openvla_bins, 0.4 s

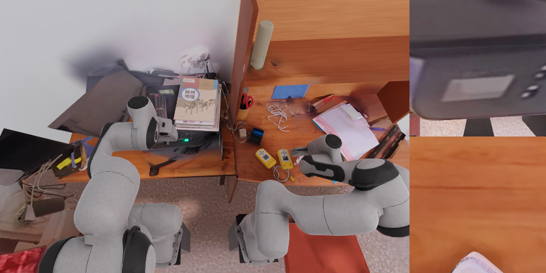R 559 95 1222, 1 26 96, 100 -6 1, 77. L -213 26 965, 2 50 87, 100 -2 -1, 78. Camera 1153, -2 -49 -87

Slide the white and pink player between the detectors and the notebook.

125 87 78 128 128 128 255 128 128 128 128 128 128 254
